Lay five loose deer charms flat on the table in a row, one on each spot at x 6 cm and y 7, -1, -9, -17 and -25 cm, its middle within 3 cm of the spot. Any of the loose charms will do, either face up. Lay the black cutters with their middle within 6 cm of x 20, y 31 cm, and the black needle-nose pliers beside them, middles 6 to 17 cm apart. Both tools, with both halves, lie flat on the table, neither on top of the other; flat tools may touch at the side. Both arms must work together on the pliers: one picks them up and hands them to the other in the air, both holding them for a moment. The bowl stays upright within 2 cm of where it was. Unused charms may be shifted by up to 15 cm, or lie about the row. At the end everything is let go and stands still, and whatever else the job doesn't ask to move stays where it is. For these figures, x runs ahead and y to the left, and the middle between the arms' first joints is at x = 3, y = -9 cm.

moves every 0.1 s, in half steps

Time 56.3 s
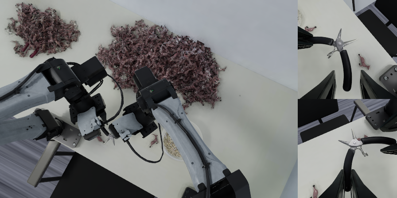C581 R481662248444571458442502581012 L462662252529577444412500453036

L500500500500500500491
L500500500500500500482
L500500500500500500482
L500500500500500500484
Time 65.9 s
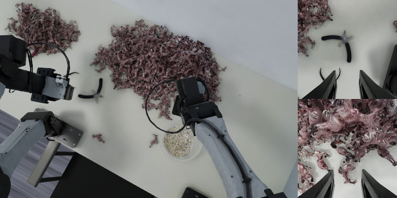C581 R535683272507597521596499473041 L433662282544590498483507402035

L480476514515494516500
L481472516515494516500
L481472518515494516500
L481476518514494514500
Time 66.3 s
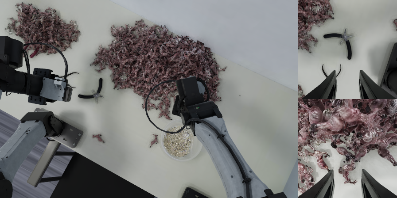C581 R535683272507597521596499474041 L432660281541591503484510402035

L483482517511494513500
L484486519509496512500
L485488521509496512500
L485488523510496509500
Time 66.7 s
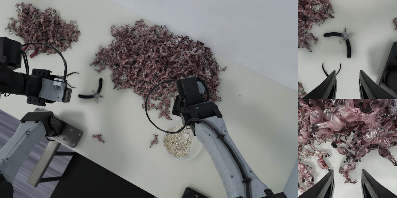C581 R535683272507597521597499474041 L432659281540592503484511402035

L487488522510496509500
L487488522510496509500
L488492520507498508500
L493496514507498506500
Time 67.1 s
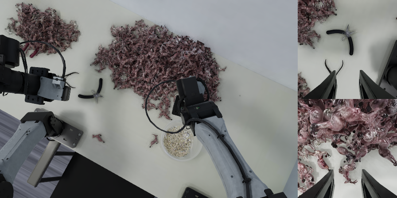C581 R535683272507598521597499474041 L431658282537593506485512402035

L496498510
L497500510
L499498509
L501498508
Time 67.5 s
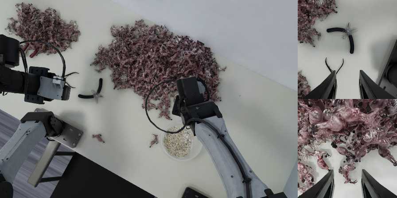C581 R535683272507598521596499474041 L430658283536593507485513402035

L500498506
L501498504
hold
hold
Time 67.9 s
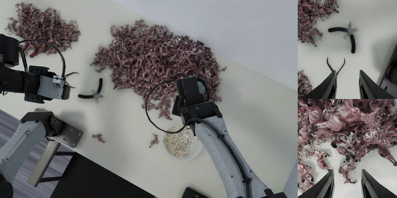C581 R535683271507598521596499474041 L430658284536593508485514402035

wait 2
R502502499
R503506501
R503508503
R501512504
R501514504
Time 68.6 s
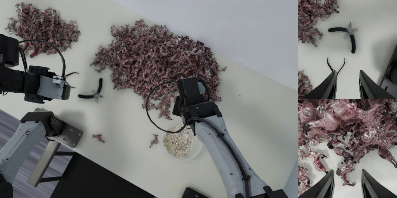C581 R536685271507598520596499473041 L430657284536593508485514402035

R501512502
R499510503
R499504503
R498502505
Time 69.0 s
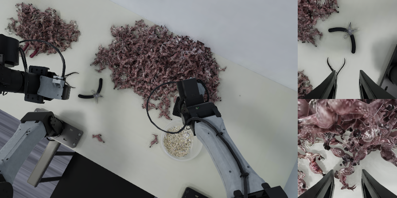C581 R536687271507598520596499473041 L430657284536593508485514402035

R498500505
R497498503
R499498503
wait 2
R499498503503500501495
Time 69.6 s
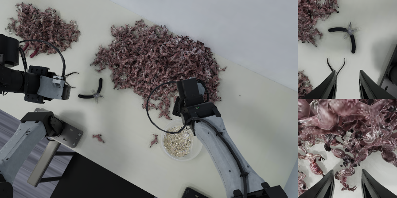C581 R536687271507598521596499474040 L430657284536593508485514402035

R499498503502500499495
R500498500500500500490
R500498500500500500490
R500498500500500500490
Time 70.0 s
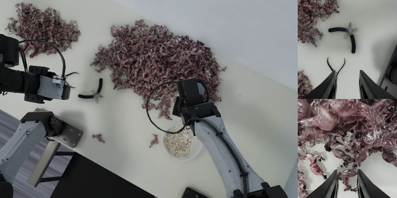C581 R536687271507598521596499474029 L430657284536593508485514402035

R500498500500500500490
R500498500500500500490
R500498500500500500495
R500498500500500500495
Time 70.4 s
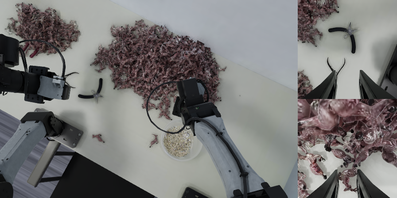C581 R536687271507598521596499474028 L430657284536593508485514402035

R501486502500500500495
R499474503500500500505
R500456506
R500438511
R500430511
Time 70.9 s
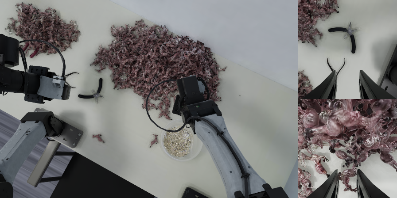C581 R535684273507597521596499474028 L430657284536593508485514402035

R504432505
R503444497
R504454494
R502462495
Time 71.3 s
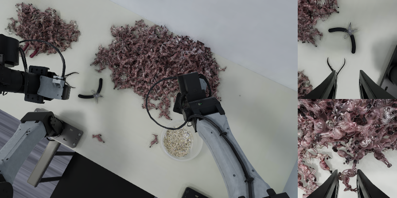C581 R536681273507598520596499474028 L430657284536593508485514402035

R501466497
R501464502
R501464502
R500468504
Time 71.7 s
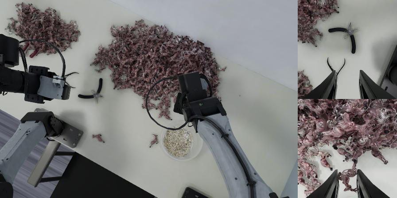C581 R536678273507598521596499474028 L430657284536593508485514402035

R501480502
R500494500
R501504497
R499504498
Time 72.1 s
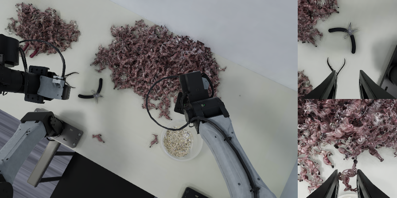C581 R536676273507597522596499474028 L430657284536593508485514402035

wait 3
R481484506508504503500
R461464511516508509500
R428444498521514515500
R401426483526518522500
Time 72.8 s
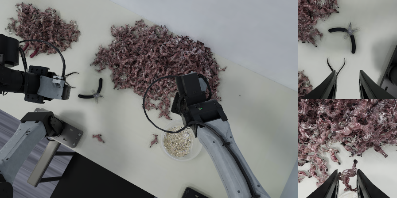C581 R531672273504596526596504472028 L430657284536593508485514402035

R403436461520516522500
R423458442509516522500
R445484427497516519500
R467508438490514513500
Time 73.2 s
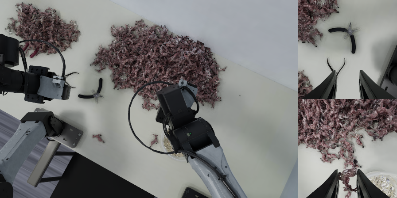C581 R518662267495594535594516470028 L430657284536593508485514402035

R470512430487510510500
R468512420487508510500
R464508404485506510500
R472506425488506509500
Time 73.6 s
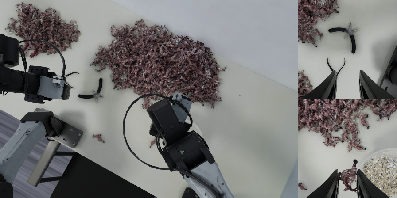C581 R512661256490595531593520469028 L430657284536593508485514402035

R479510425486508508500
R484518416483510507500
R480520400481508507500
R486518394481510507500
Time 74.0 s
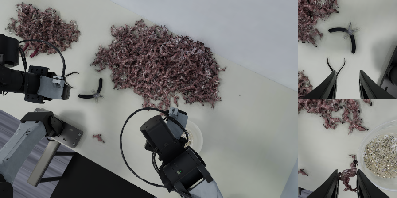C581 R508661245486596526592522467028 L430657284536593508485514402035

R493518395483514505500
R498522402482514503500
R508528402481518501500
R519534402481520497500
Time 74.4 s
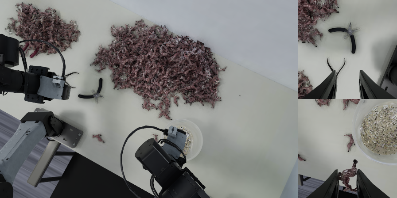C581 R507661231484596521590523463028 L430657284536593508485514402035

R525534411483520496500
R535538415485522489500
R545546418487526484500
R548548427488524481500
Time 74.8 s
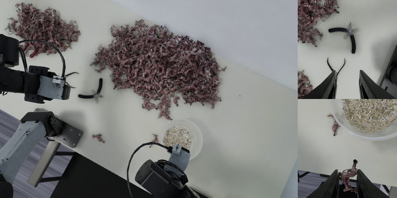C581 R509665218486598515588519456028 L430657284536593508485514402035

R559556438492526473500
R567562447497528467500
R566562455499526466500
R567560467501524465500
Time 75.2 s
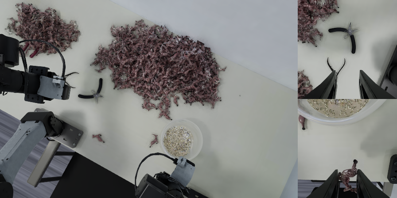C581 R515673209498599512585508449028 L430657284536593508485514402035

R559554481505522468500
R555552487505518470500
R549550489506516472500
R543546494507514474500
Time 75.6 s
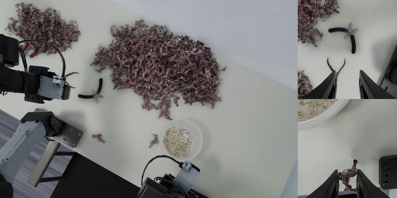C581 R521678206509599511582499443028 L430657284536593508485514402035

R530534499507510480500
R521530505507506486500
R520530507509504490500
R520534507506504489500
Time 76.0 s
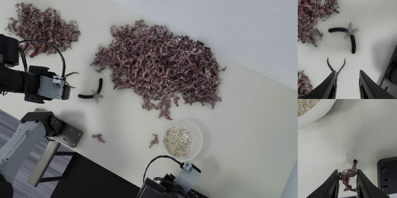C581 R523681205512599511581497441028 L430657284536593508485514402035

R520536507506504489500
R518536508506504489500
R520532507507502491500
R518526508507502491500
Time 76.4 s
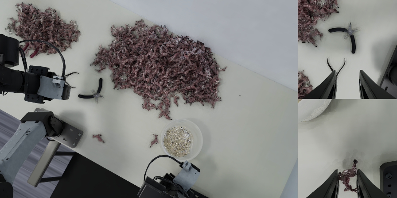C581 R523684205512599511581497441028 L430657284536593508485514402035

R518520508507502491500
R518518508506502489500
R521518505506502489500
R521518505506502489500
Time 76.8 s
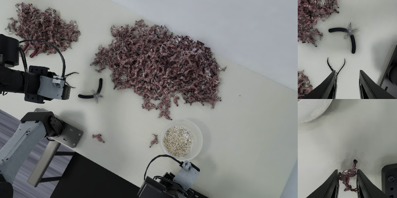C581 R523685206513598512581496441028 L430657284536593508485514402035

R519514503505504491500
R510506504504504494500
R503502503
hold
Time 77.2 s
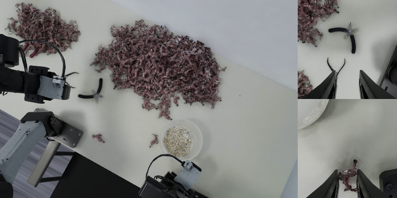C581 R525686206516598514580495440028 L430657284536593508485514402035

hold
hold
hold
R501500497498498501514
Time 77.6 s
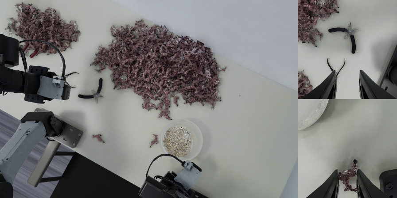C581 R525686206517598514579495439030 L430657284536593508485514402035

R501500497498498501514
R501500497498498501509
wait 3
R497482497
R492464497
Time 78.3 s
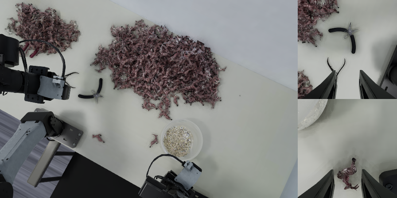C581 R525686206517598514579495439041 L430657284536593508485514402035

R480452508509498494500
R467444520516498487500
R462450530525500482500
R470460538527504476500
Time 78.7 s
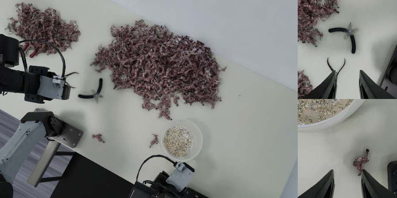C581 R518680209518596522582498443041 L430657284536593508485514402035

R473466547531506475500
R468466554532504477500
R460470563531500481500
R454472570529498486500
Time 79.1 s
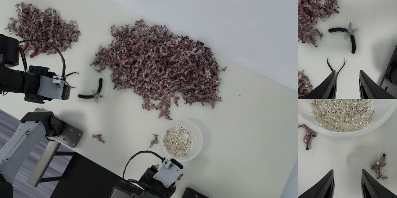C581 R511677217526590534582498442041 L430657284536593508485514402035

R463476560524498490500
R465482563525496488495
R467488563527496487495
R471492557523496489500
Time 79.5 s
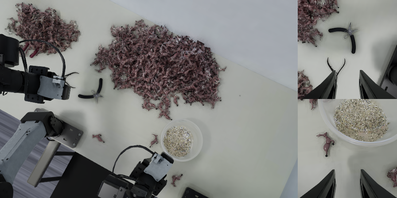C581 R506677223531585543583498444037 L430657284536593508485514402035

R476494555523498489500
R478496552523498489500
R478498552523498489500
R481496544520498490500
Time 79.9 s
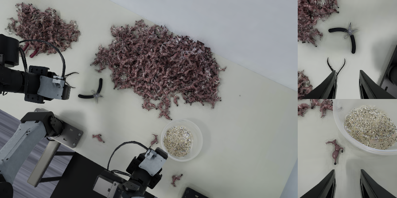C581 R504678228536579549583497444037 L430657284536593508485514402035

R487496537517498493500
R490498534514498497500
R494502533512500497500
R495506530509500496500
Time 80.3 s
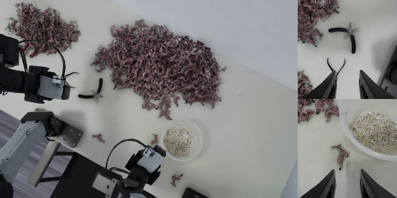C581 R504678231536577553583499444037 L430657284536593508485514402035

R498510529509498494500
R499508524507498495500
R499506520507498495500
R501504514505498496500
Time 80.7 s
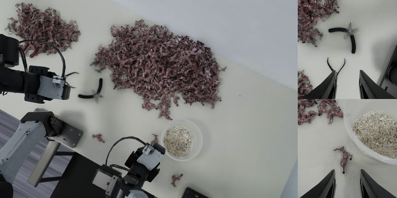C581 R503679233536576554583500444037 L430657284536593508485514402035

R503504512504498494500
R504504511504498494500
R506502510503500492500
R506502509504500494500
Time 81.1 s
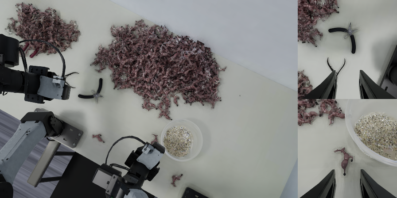C581 R503680234537575555583499445037 L430657284536593508485514402035

R504500505
R501498504
hold
hold
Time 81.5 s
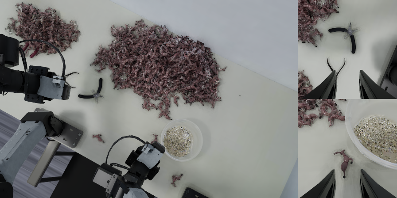C581 R504680235538574556583499445037 L430657284536593508485514402035

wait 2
R501504502
R502508506498498501500
R503510507
R506514509
